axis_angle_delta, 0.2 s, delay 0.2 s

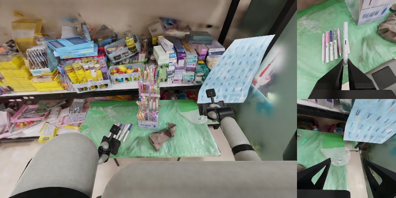R 590 -290 169, 74 -15 -65, 0 -98 22, 89. L 420 257 64, 61 -22 -76, -41 -91 -7, 11. Base. Camera 62 61 781, 70 2 -71, 0 -100 -2

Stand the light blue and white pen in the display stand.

right gripper: 8.9
left position: -1.6 -1.5 7.2; rotation: 0.57 0.04 -0.82 36.9; gripper: 0.7
